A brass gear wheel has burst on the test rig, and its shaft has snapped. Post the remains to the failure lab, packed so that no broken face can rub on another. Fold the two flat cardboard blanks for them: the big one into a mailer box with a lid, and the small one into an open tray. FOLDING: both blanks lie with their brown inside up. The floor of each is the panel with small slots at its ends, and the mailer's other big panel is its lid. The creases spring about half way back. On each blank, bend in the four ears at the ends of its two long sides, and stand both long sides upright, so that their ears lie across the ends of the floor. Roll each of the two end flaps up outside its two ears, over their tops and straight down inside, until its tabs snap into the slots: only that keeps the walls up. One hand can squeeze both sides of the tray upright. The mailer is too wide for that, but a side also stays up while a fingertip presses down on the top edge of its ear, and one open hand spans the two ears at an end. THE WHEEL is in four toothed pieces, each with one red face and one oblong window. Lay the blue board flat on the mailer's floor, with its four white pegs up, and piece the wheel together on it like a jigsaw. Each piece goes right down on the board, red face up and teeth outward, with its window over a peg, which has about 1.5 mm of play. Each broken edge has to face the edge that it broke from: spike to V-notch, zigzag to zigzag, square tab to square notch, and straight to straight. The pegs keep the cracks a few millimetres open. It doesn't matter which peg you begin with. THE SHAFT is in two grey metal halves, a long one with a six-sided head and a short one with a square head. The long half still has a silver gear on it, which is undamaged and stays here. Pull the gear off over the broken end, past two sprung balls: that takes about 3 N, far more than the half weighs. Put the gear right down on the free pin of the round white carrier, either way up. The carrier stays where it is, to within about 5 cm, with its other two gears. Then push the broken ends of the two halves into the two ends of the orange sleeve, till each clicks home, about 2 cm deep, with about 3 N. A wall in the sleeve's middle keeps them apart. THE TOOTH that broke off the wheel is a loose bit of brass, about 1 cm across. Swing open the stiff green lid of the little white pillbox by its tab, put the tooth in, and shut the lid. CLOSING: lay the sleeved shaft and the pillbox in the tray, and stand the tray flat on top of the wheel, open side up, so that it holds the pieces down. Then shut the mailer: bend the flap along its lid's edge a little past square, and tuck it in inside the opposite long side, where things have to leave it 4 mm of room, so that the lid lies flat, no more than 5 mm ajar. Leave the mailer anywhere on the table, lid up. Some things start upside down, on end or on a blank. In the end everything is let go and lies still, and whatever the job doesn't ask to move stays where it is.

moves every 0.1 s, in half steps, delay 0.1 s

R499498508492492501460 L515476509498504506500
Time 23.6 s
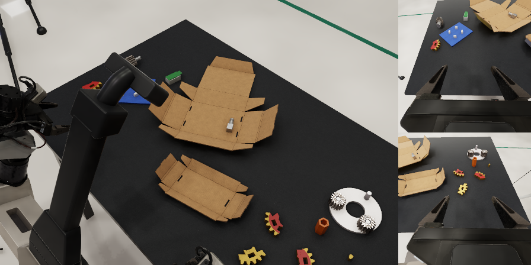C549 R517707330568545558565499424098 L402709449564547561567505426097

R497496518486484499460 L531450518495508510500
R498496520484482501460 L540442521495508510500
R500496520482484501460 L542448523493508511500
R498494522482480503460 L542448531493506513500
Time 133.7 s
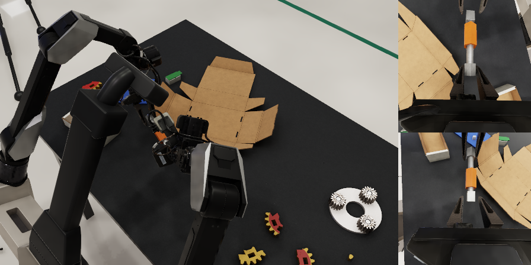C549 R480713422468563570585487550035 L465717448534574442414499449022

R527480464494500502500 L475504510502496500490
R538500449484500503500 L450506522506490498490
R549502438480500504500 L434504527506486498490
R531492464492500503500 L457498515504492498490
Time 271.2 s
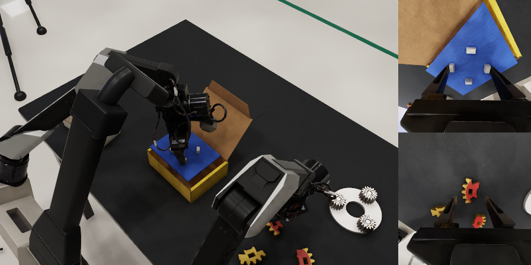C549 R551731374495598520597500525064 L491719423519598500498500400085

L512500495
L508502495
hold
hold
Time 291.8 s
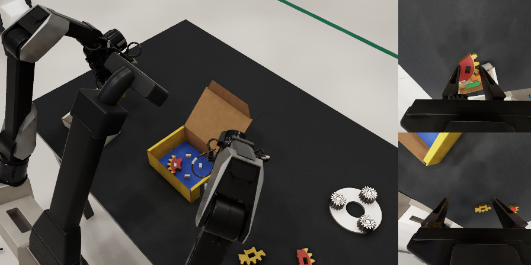C549 R517722378501600506600499504093 L433721480515599507548499412039

R534498449496494500500 L541494457502510498490
R543498439496496500500 L552494442500514496490
R527496462 L535494463502508496490
R527496460498498500500 L537494463500510496490
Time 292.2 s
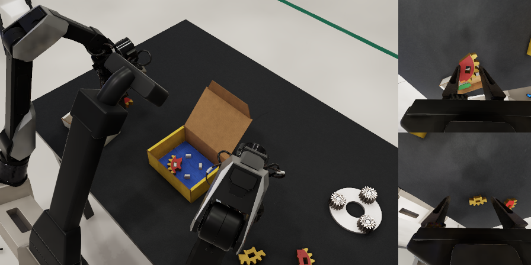C549 R524722367500600502600500507093 L441721470516599506541499409039

R534500451496492500500 L543494457502510498490
R543500439494494498500 L554496442498514498490
R525498462 L535496463500510498490
R518522473 L535498465500508498490
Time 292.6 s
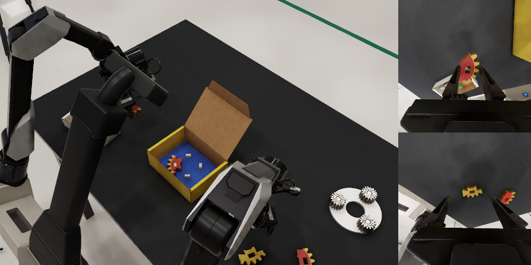C549 R531722358500600499599500512093 L448721461517598505535499406039

R516548475 L545496456500508498490
R520562466 L556496442498514496490
R508544477 L537498465500510498490
R501520490 L535498465500508498490
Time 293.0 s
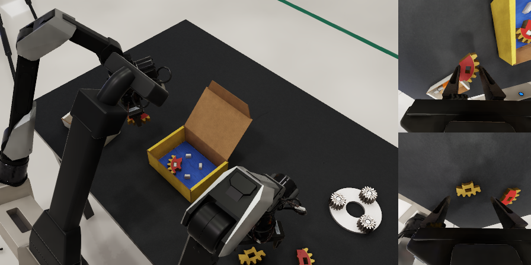C549 R535729353501600501599498512093 L455720454517598505530499405039

R498504500 L545498456500508498490
L556498440498512498490
L535500463500508500490
L535500463500508498490
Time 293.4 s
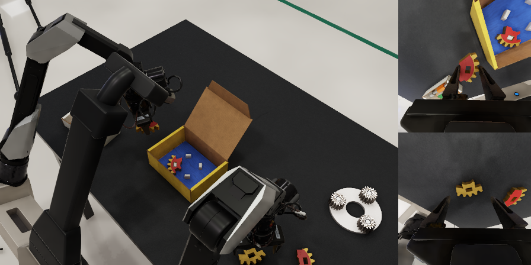C549 R535731351501600499599500511093 L463720445518598504524499403039

L545496456500510498490
L558496441498512496490
L537500463500508498490
L535502461500508500490
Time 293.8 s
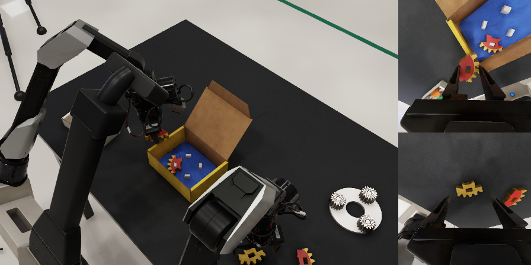C549 R535731352500600500599500512093 L471720436519598502517499402039

L543498455500510500490
L558498439498512496490
L537502461500506498490
L535504461500506500490
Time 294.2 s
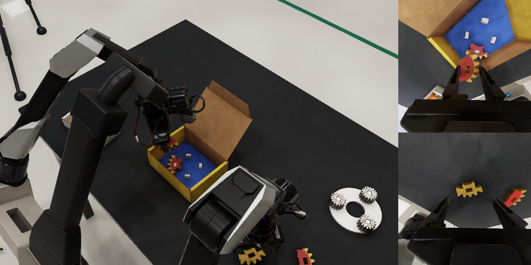C549 R535731352500600500599500512093 L478720428519598501512499401039

L543498455500510500490
L558498439498512496490
L537502461500508498490
L530520468
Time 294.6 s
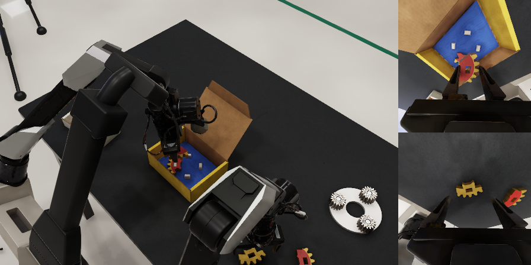C549 R535731352500600500599500512093 L486720419519598500505499400039

L530526470
L531528466
L524526470
L517516483
